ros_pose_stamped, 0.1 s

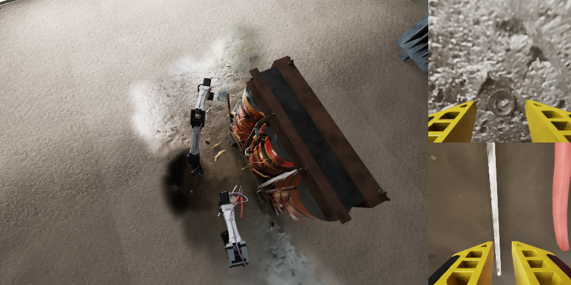R 67 -68 29, 0 -1 -100, 53 -85 1, 19. L 315 784 27, 19 28 -94, 83 -55 1, 51. Camera 12 18 1395, 13 26 -96, 91 -42 1
right_pose: {position: {x: 0.0668, y: -0.0680, z: 0.0294}, orientation: {x: 0.962, y: 0.273, z: -0.003, w: 0.006}}
right_gripper: {position: 0.0191}
left_pose: {position: {x: 0.3146, y: 0.7835, z: 0.0270}, orientation: {x: -0.868, y: -0.466, z: -0.154, w: 0.078}}
left_gripper: {position: 0.0509}

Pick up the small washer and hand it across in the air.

right_pose: {position: {x: 0.0686, y: -0.0623, z: 0.0905}, orientation: {x: 0.961, y: 0.273, z: 0.022, w: -0.033}}
left_pose: {position: {x: 0.3156, y: 0.7836, z: 0.0211}, orientation: {x: -0.872, y: -0.460, z: -0.152, w: 0.077}}
left_gripper: {position: 0.0517}
